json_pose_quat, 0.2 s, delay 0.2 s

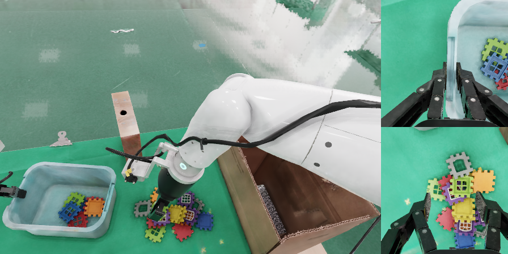R 455 -75 135, 10 25 -96, 89 -45 -2, 64. L 566 282 108, 28 -14 -95, -26 -96 7, 13. Camera 222 -55 745, 60 -22 -77, -23 -97 10
{"right": {"position": [0.455, -0.075, 0.135], "rotation": [0.081, -0.845, -0.518, -0.109], "gripper": 0.064}, "left": {"position": [0.566, 0.282, 0.108], "rotation": [0.055, 0.979, -0.125, 0.151], "gripper": 0.013}}

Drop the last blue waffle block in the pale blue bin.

{"right": {"position": [0.444, -0.123, 0.116], "rotation": [0.051, -0.831, -0.551, -0.064], "gripper": 0.065}, "left": {"gripper": 0.003}}
